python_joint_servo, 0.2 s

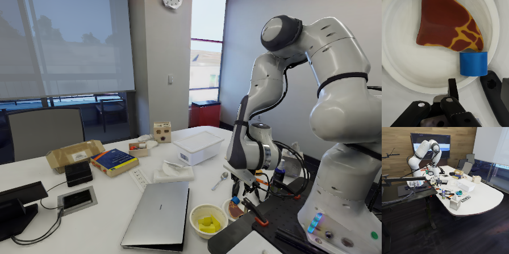R joints -25 42 23 -160 30 214 48, 329 -39 93, 16 -3 -99, 98 8 16, 45. Camera -87 580 657, 74 -57 -35, -60 -80 3
arm.servo_j([-0.436, 0.731, 0.394, -2.800, 0.526, 3.740, 0.843])
arm.gripper.move(0.045)

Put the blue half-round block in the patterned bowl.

arm.servo_j([-0.361, 0.844, 0.286, -2.700, 0.421, 3.742, 0.861])
